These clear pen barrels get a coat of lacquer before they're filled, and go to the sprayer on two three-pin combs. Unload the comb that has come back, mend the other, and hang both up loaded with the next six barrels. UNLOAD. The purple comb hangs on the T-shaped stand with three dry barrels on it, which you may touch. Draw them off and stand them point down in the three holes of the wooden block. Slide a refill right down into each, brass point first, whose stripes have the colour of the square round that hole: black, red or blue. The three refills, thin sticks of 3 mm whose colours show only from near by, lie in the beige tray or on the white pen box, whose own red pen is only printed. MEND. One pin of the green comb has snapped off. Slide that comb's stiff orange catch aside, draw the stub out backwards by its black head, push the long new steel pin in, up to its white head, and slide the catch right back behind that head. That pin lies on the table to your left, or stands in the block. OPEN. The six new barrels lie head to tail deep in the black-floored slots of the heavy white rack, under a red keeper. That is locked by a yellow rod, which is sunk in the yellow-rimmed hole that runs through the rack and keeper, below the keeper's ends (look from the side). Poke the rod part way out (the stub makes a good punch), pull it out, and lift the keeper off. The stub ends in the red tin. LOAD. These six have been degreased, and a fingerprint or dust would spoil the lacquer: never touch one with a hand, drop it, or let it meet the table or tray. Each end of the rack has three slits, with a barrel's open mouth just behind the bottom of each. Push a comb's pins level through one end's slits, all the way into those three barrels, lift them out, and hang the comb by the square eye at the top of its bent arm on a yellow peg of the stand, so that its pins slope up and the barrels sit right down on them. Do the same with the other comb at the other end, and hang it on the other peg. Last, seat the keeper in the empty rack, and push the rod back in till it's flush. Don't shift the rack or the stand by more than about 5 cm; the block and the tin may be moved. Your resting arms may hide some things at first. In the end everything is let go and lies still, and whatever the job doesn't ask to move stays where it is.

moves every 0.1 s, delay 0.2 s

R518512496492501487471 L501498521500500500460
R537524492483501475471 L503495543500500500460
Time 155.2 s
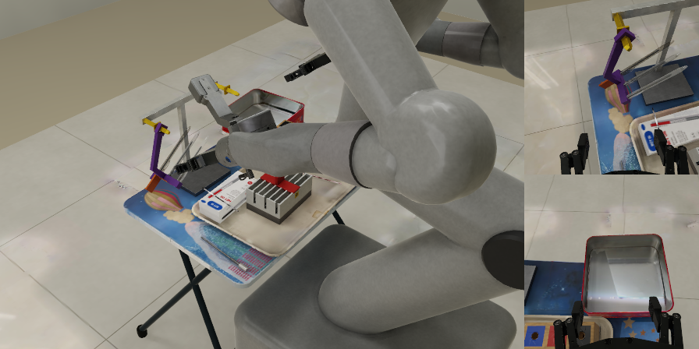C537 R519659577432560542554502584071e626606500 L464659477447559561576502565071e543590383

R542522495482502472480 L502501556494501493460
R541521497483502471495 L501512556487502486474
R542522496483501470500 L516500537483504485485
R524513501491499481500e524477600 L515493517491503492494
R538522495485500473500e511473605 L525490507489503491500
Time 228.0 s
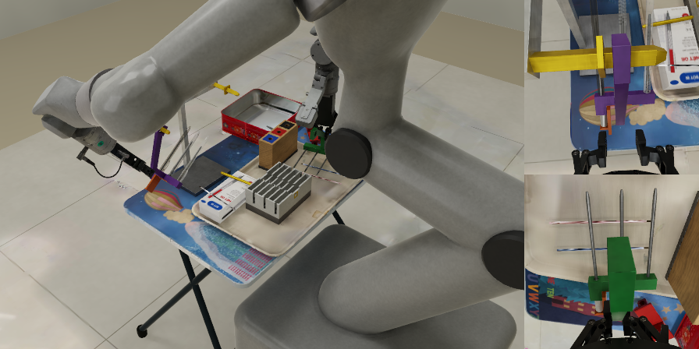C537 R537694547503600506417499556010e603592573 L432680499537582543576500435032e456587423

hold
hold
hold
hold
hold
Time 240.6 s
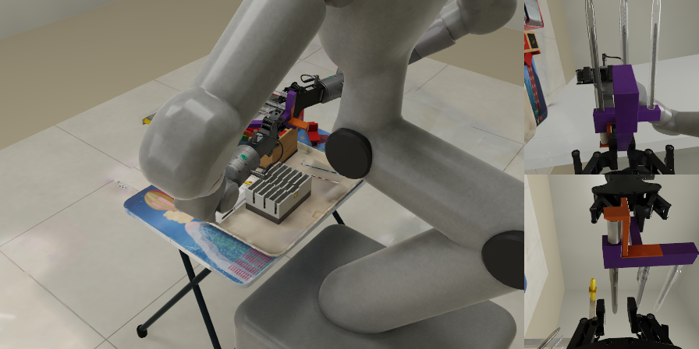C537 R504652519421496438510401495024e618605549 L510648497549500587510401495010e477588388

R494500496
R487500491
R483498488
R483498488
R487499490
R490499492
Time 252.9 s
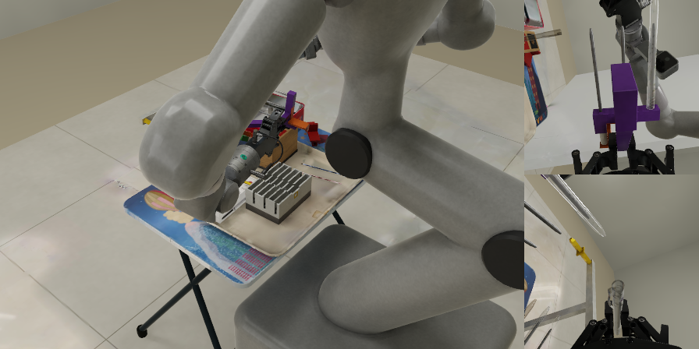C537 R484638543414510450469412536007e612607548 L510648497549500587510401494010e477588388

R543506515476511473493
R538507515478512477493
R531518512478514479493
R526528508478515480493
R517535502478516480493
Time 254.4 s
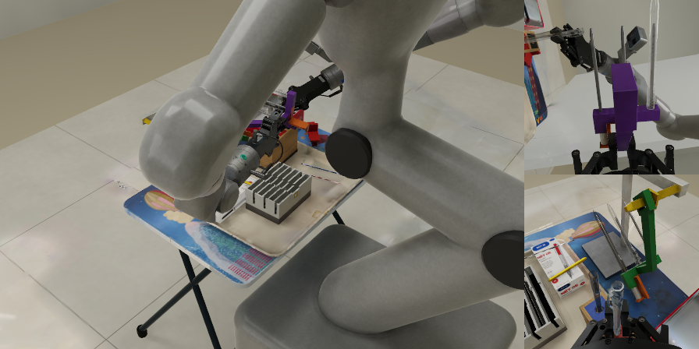C537 R507675553414542470467500594007e625601548 L510648497549500587510401494010e477588388

R499519499
R499511499
R499503499
R500501498500500500517
R500501498500500500517e500503495
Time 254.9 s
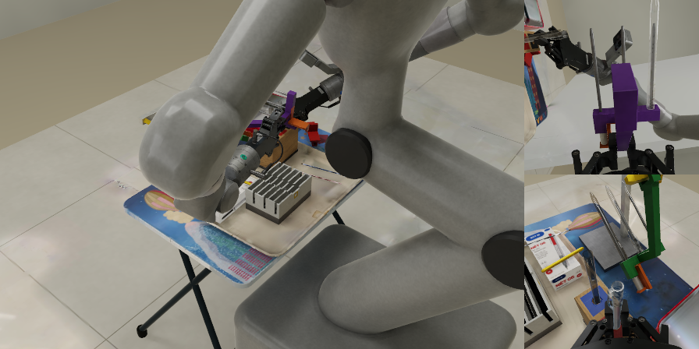C537 R507682553414542471467500595007e622604547 L510648497549500587510401494010e477588388

R500501498499500500514
hold
hold
hold
hold
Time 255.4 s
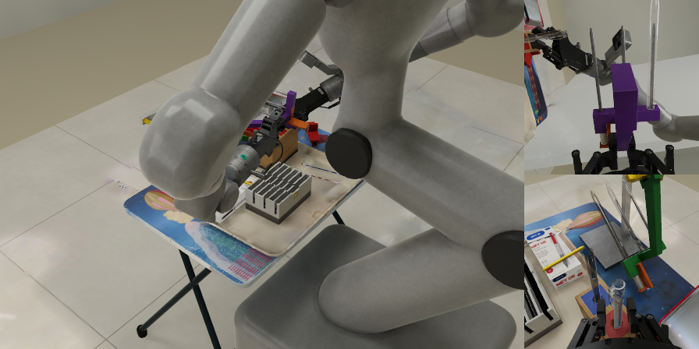C537 R508682553414542470467500595023e623603547 L510648497549500587510401494010e477588388

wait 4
R513493504
R525487509
R526475513511492507500
R518465512521484515500
R509460502524482519500
R504460491524482520500
R498463478524483521500
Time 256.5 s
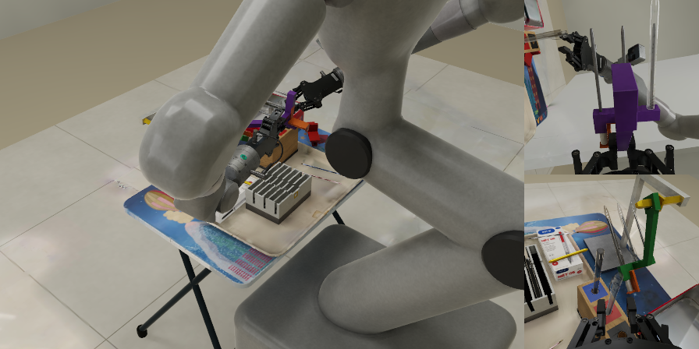C537 R516668556413534464454472584023e629598549 L510648497549500587510401494010e477588388

R495467473523485521500
R492469467522487523500
R490470466522488524500
R488471465522489525500
R487471466522490526500
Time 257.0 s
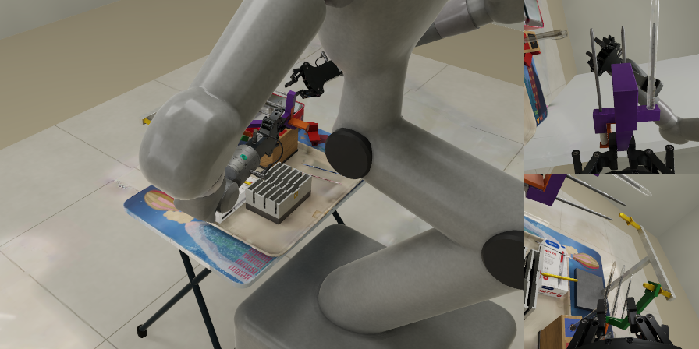C537 R514652542415518451456423547023e630599543 L510648497549500587510401494010e477588388

R487472466521492527500e488519467
R486472466521493528500e494507488
R486473460523492530500
R485472453524491533500
R482479461514493521500e492502511
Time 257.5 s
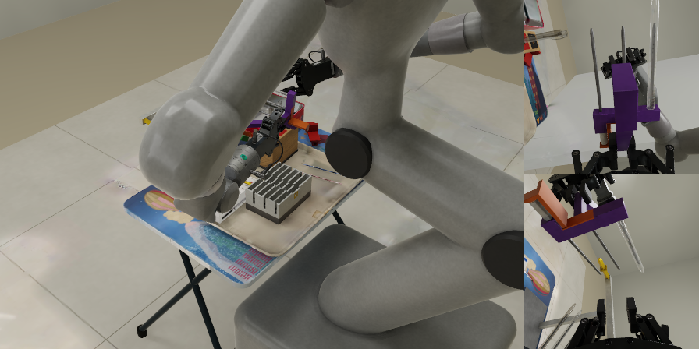C537 R508641526417502444492401508023e626607531 L510648497549500587510401494010e477588388

R481491474504496506500e490505507
R483497485
R486496488
R489497491
R492497493
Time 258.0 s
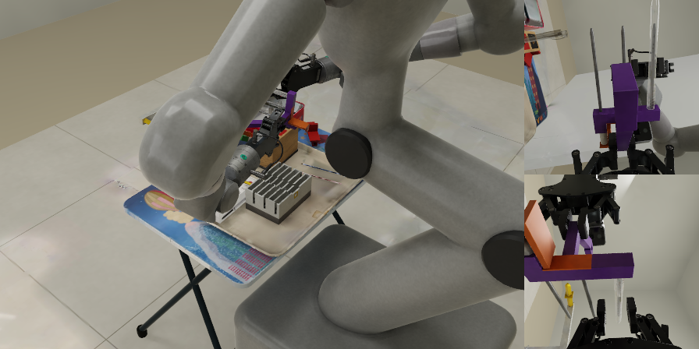C537 R500637514421496439509401495023e623608533 L510648497549500587510401494010e477588388

R496498496500500500477
R498498498500500500477e500499505
R499498498499500501486e500498506
R501500498500499500493
R500500499500499500493
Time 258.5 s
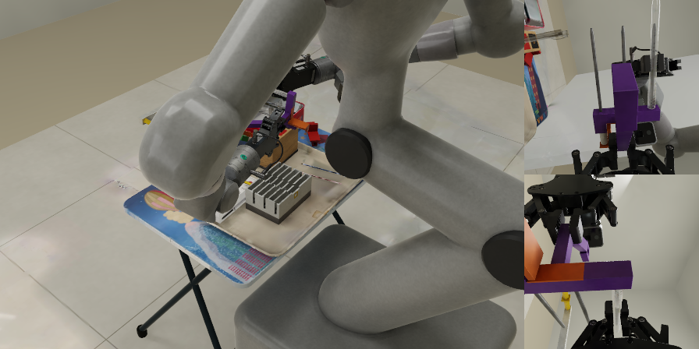C537 R498636513421495439510401496007e621609532 L510648497549500587510401495010e477588388

R500500500501499500493
hold
hold
hold
hold
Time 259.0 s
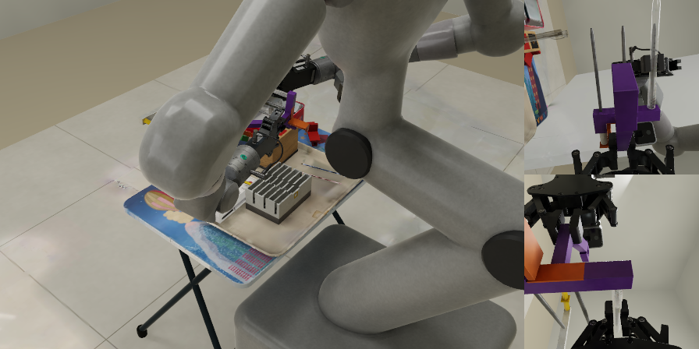C537 R498636513421495439510401495007e619610534 L510648497549500587510401495010e477588388

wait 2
R491499504
R481497509
R464495518
R454494524
R448492527e454508524
R448492526e453503527
R463494519
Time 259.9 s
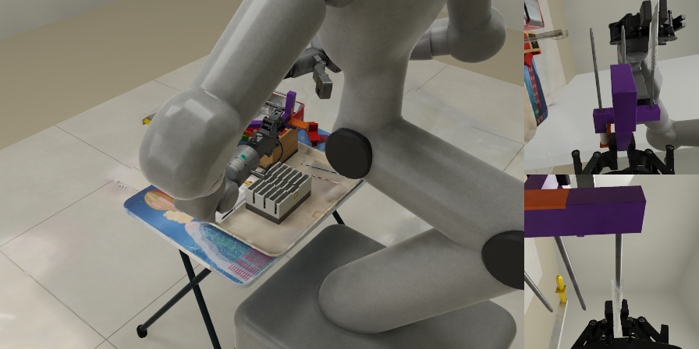C537 R481634521421495439509401496007e607614538 L510648497549500587510401495010e477588388

R476495512
R502499517491503489493
R520500526482505477493
R531503531478507474493e539486513
R534505531477508473493e545475531
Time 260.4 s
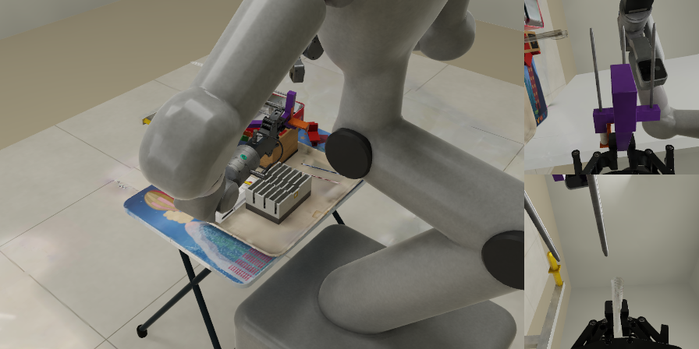C537 R474633531419501441494400507007e600613545 L510648497549500587510401495010e477588388

R539515531476508469493e548468535
R542518530474509468493e546466530
R542521529473511469493e542466523
R539522527475512472493e536469517
R535522523477512476493
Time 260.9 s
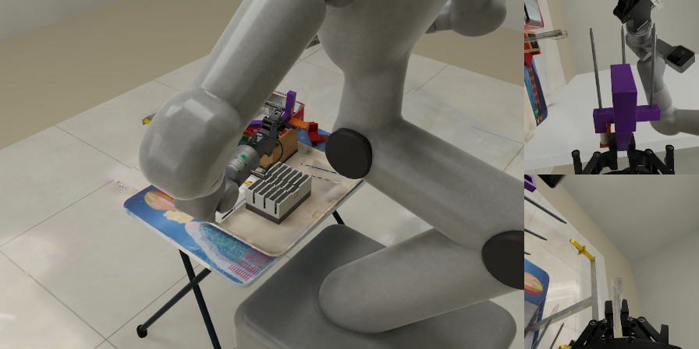C537 R489636547414516452458424550007e617603553 L510648497549500587510401495010e477588388

R533521523477513477493
R532522524477515478493
R532522524478516479493
R530527519478516480493
R528531516478517481493
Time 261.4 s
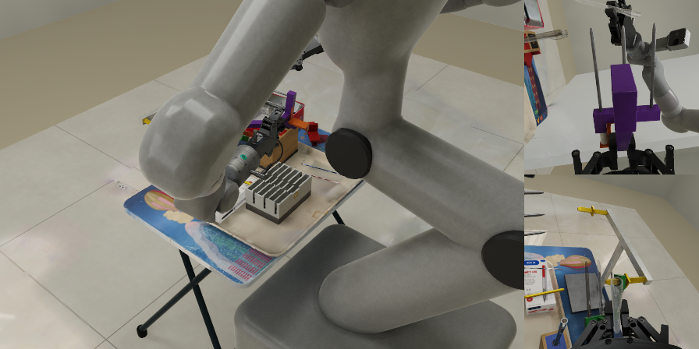C537 R505647560413533464454473585007e629592557 L510648497549500587510401495010e477588388

R520544503485512487493
R513555492493506494493
R505545490497502498493
R500529497
R498520502
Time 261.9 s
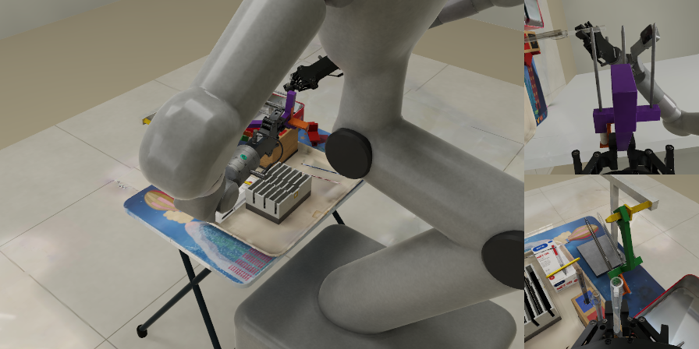C537 R514668560415542470467500594007e631593553 L510648497549500587510401495010e477588388

R499521500e490515491
R499520500e490514491
R499518502
R499519501
R499520499
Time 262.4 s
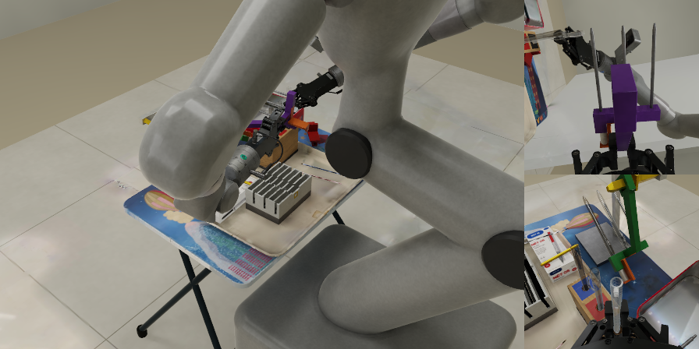C537 R514677561414542470467499594007e626599550 L510648497549500587510401495010e477588388

R499512499
R500504500
R500500500499501500517
R500501500499501500517
R500501500500500500514
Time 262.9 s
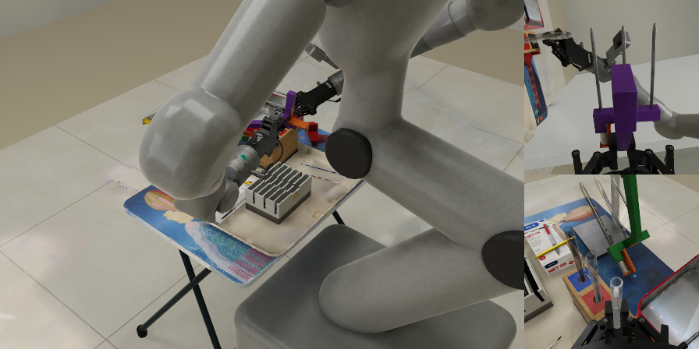C537 R514682561414542470467500594009e623602549 L510648497549500587510401495010e477588388

hold
hold
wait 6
R513494505
R525487509
R532493503517493497500 L490503488497501515490
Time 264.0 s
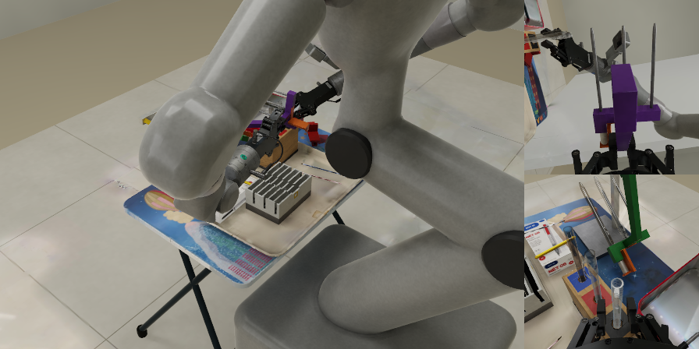C537 R515681561414542470467500594023e625600550 L510648497549500587510401495010e476585387

R530501493533484494500 L481506476494502529490
R525504483536478493493 L474508469492503534490
R523507480535476492493 L476509469492505533490
R521509477534474492495 L476512471491508532490
R521510477532472492500 L475514473490510531490
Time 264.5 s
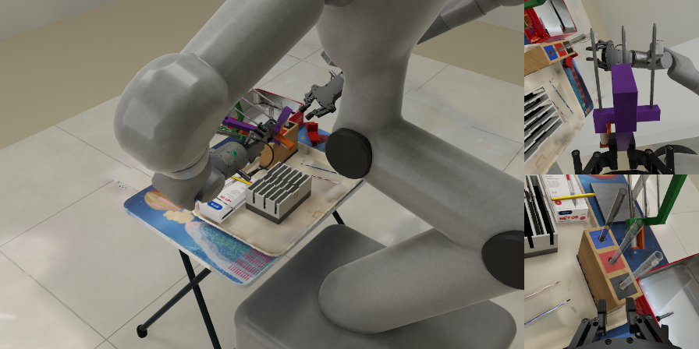C537 R528682559427564475441460570017e634589554 L501652487546531583553415502010e473572382

R519510477529470491500 L473516477491512531490
R518511478528469490500 L472518479491514531490
R515510478526466490500 L473520481490516529490
R515510478524465489500 L472521483489517528490
R513511479521464489500 L473523485488519526490
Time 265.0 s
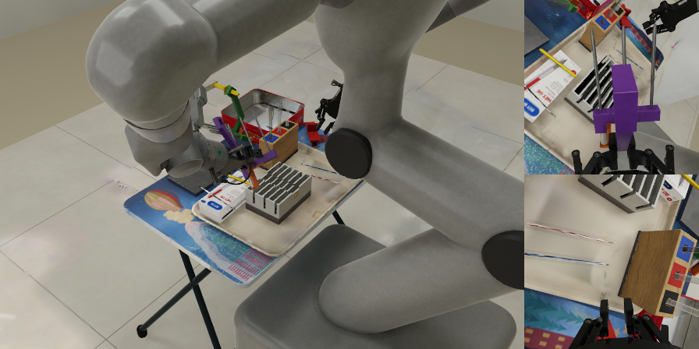C537 R539689549454587484412453501016e634584559 L489662474537568563590456495010e470559380

R512511477518463488500 L474524487488520525490
R511512478516462487500 L478527492488521523490
R510513478514462486500 L483530495487522522490
R508516480510461485500 L494533502486523519490
R508519483508460484500 L503535507484523517490
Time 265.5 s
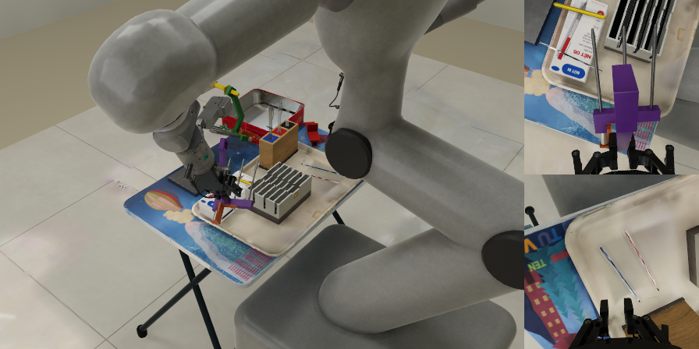C537 R548696539485599495429486431016e626591560 L477676466518593532593494464010e469568385

R502511492505477491500 L512538515480518515491e501566544
R497503496501494498500 L517540519476512514491e500569564
L516523517487505507491
L506506510497502502491
R501500498 L496501499
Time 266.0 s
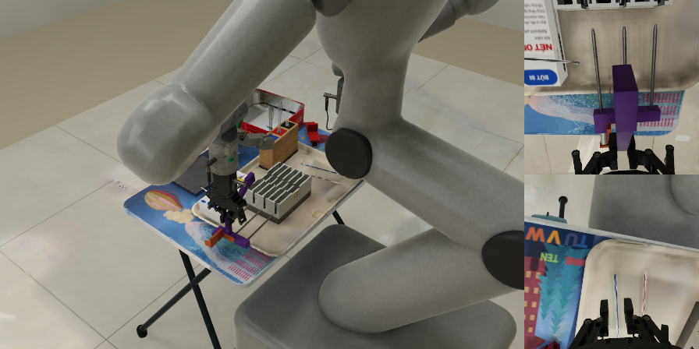C537 R550701536500600500456500410016e617598560 L482694471499600498580500440010e468591401

R501500498 L498501499
L498500499
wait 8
R500508500
R500517499
R500521500
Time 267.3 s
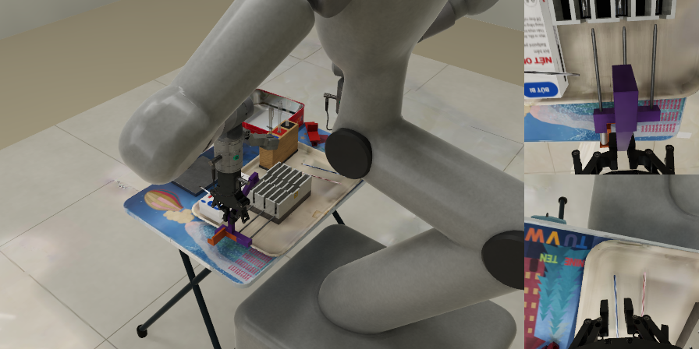C537 R550702535500600499456500410016e616599559 L481694471498600497580500440010e468593404

R499520501
R499517502501500500495
R499515502501500500495
R499511501500500500495
R499508502
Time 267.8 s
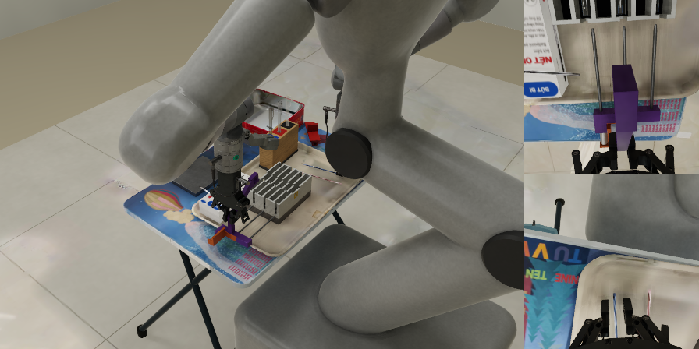C537 R550711534500600500456500410013e614602558 L481694471498600497580500440010e468593404

R499505503
R499505503
R499505504501500500495
R500504504501500500495
R500503505501500500495
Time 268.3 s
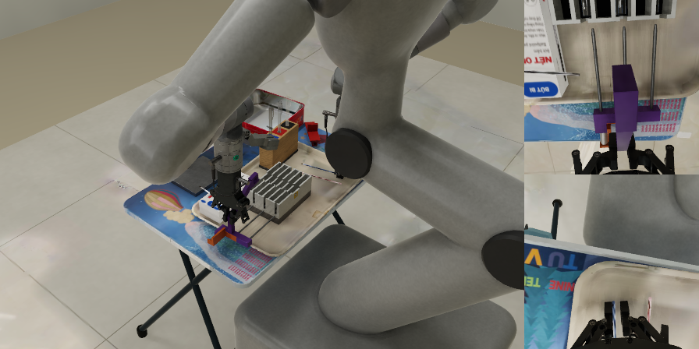C537 R550713534500600498456499410005e613602557 L481694471498600497580500440010e468593404

R501501506
R501501507
R501501507
R501501506502500500507
R501501506
R501496506
R502491505
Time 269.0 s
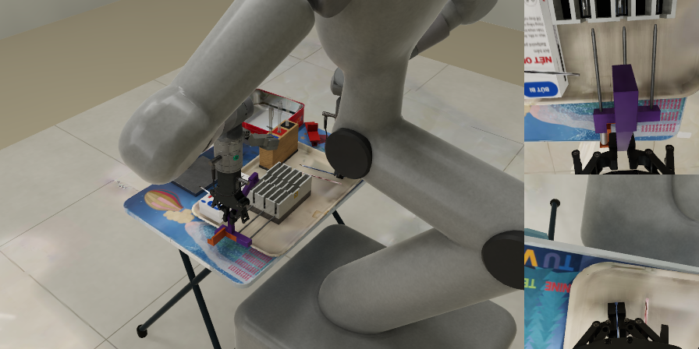C537 R550713533500600499457499410001e613602557 L481694471498600497580500440010e468593404

R501488503
R500488503
R496479497
R493469490
R494479492
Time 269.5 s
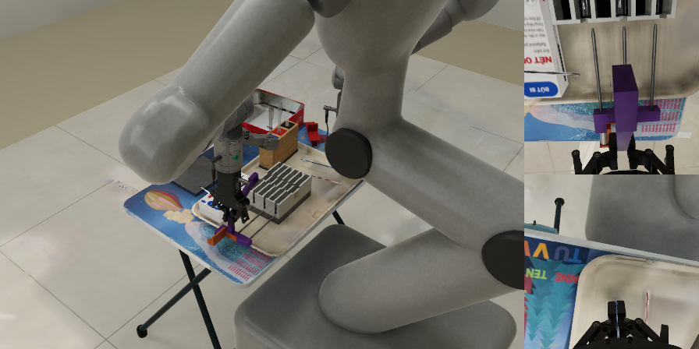C537 R550707534501600500456500410001e614601558 L481694471498600497580500440010e468593404

R497493498
R500500503
R500500502
R500500502
R500500502
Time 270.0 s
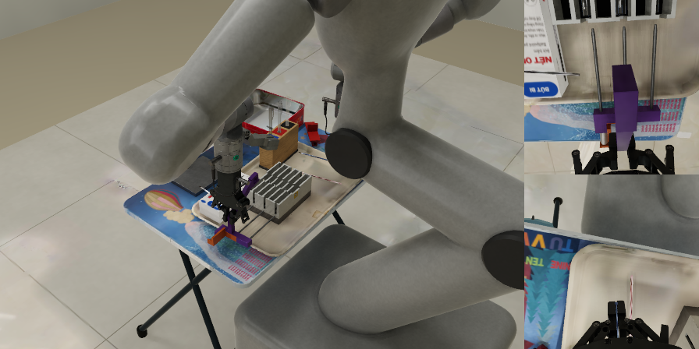C537 R549702532500600500456500410001e615600558 L481694471498600497580500440010e468593404

R499499503
R499499503
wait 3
L499501502501500500490
L498501504501501499490
L499501503
hold
L504500505
L507500509
L508499511
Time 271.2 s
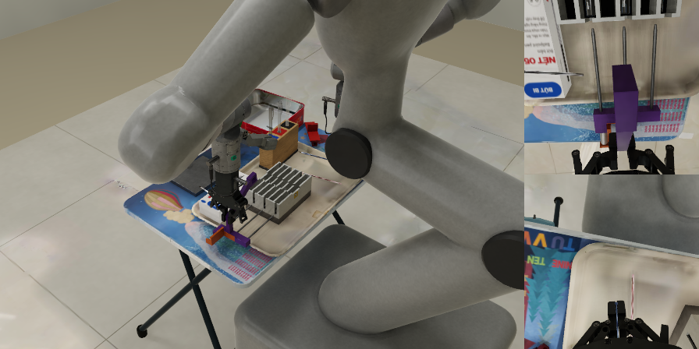C537 R549701532500600500456500410001e615600558 L481694472498600497579500439010e468594405

L508499510
L505500506
L502500503
hold
hold
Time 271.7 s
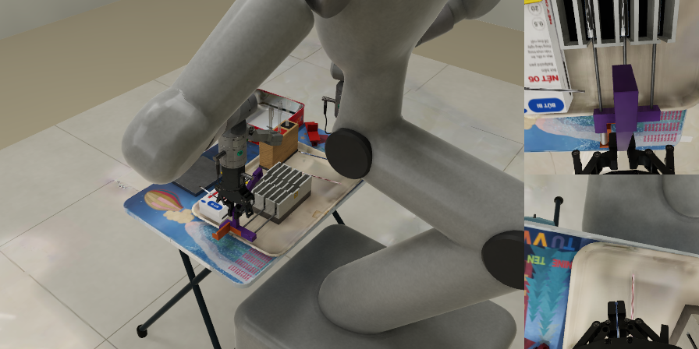C537 R549701532500600500456500410001e615600558 L484694475499600497579500439010e468596408

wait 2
L502500503
L504500506
L506500507
L506500507
L512500516
L518500525
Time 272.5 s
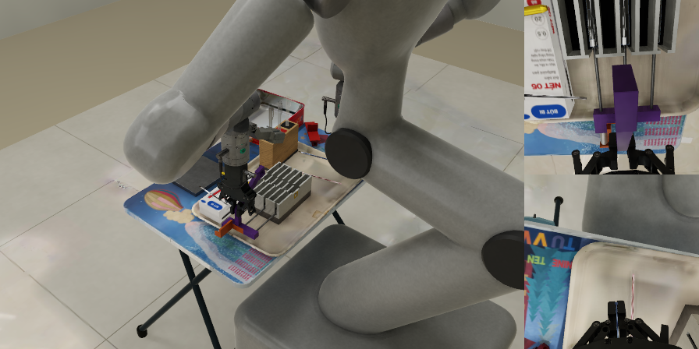C537 R549701532500600500456500410001e615600558 L486694478499600497579500439010e469598411

L523500531
L523500530e519523522
L517500523e523521513
L514501515
L507501506
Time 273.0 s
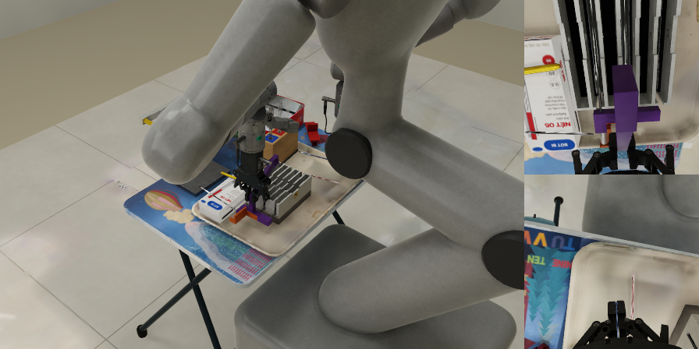C537 R549701532500600500456500410001e615600558 L495694491498600497579500439010e473605420

L504500502
hold
hold
hold
R500500500500500500490 L501497499
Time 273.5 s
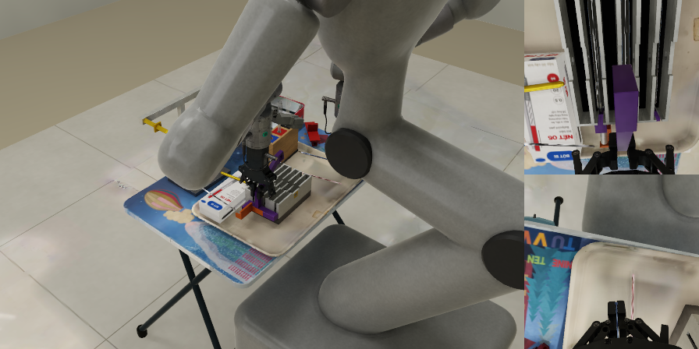C537 R549701532500600500456500410001e615600558 L496694492498600498579500439010e476608421

L501494499
L501489500502500498490
L500485499503500497490
L498476497506500496490
L498470497507500495490
R493488491500492500499 L480473496509500493490
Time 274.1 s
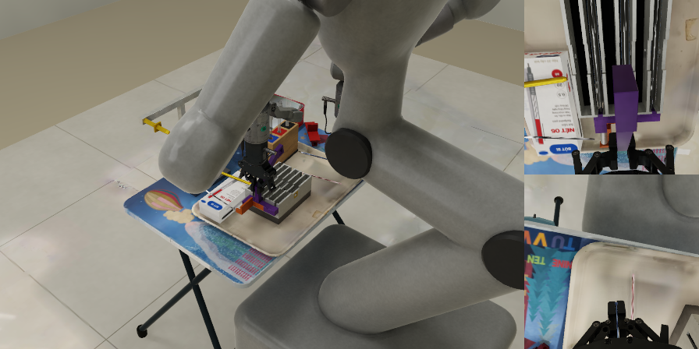C537 R549701532500600500456500410001e615601558 L496687492502600502579499439010e476606416

R485475483500484500499 L463479495510500492490
R474476472499481501499 L448486493510499493490
R470484468499481501499 L448490495510500492490
R468493465499481501499 L446495494510500493490
R469499466499481500499e456513498 L446497493510500493490
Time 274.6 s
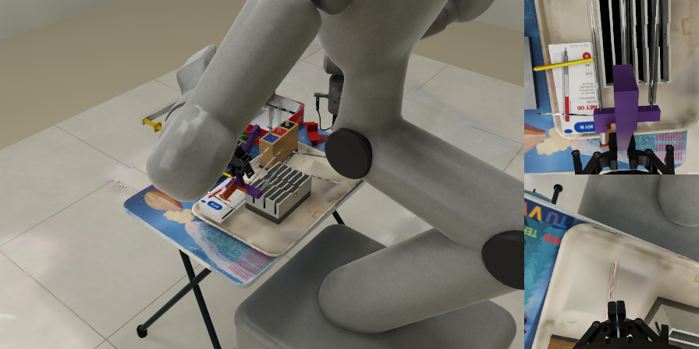C537 R541693524501600500480500402001e608603558 L480677491518596519578498437010e473597402

R482505480500488500499e466504506 L446500492510500493490e490485493
R492509496501496501499 L446501493510500493490e488489501
R500512501 L444503498511501493490
R501512499 L446506502511501493490
R501508498e490497507 L463516518507500496490
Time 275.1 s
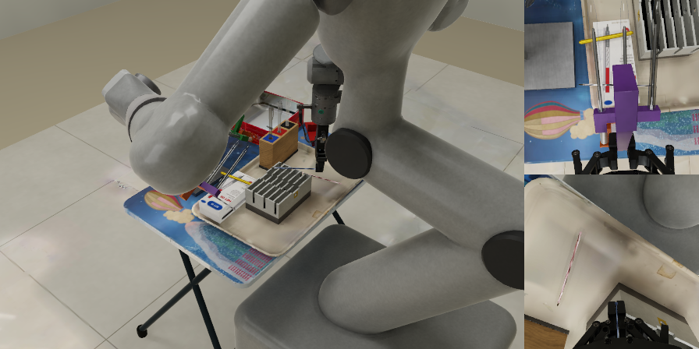C537 R533695516500600500496500400001e596606558 L455677488533587536575499434010e470592401

R501504498e489495509 L481523531
R500501501501499500514 L496514525
R501501500500499499509 L498503510
R502501499500500499506 L497499501
Le496496499
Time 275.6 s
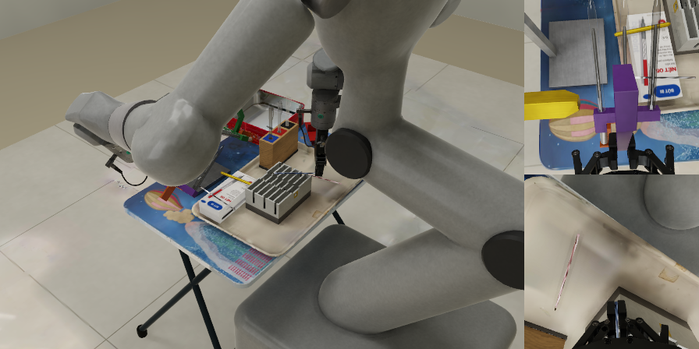C537 R533697515500600500496500400010e594606560 L446684496536584541576500434010e467597413

hold
R500501498 L498499500
R502504498 L498499501
R504507499 L498499501
R504506498 L499499501
